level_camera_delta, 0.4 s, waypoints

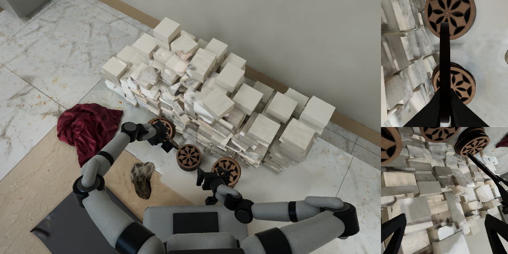R 92 1044 270, -25 61 75, -95 -30 -8, 88. L -110 1110 445, 34 93 15, -69 35 -63, 9. Camera 1382, 1 91 41, 100 -1 0

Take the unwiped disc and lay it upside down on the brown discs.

R625474451469537526502 L467547528538467481491
